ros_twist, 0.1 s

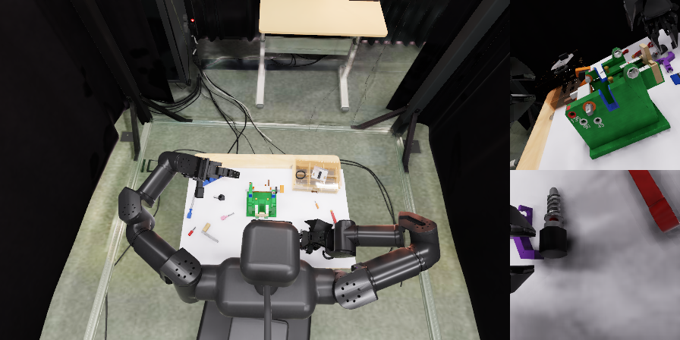R 227 -157 31, 13 48 -87, -99 15 -7, 27. L 482 128 185, 5 -89 -45, 44 43 -79, 15. Camera -88 36 1337, 46 1 -89, 3 -100 1

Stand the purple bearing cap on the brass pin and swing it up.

right_twist: {linear: {x: -0.001, y: 0.011, z: -0.019}, angular: {x: 0.00, y: 0.00, z: 0.00}}
right_gripper: {position: 0.028}
left_twist: {linear: {x: 0.000, y: 0.000, z: 0.000}, angular: {x: 0.00, y: 0.00, z: 0.00}}
left_gripper: {position: 0.014}
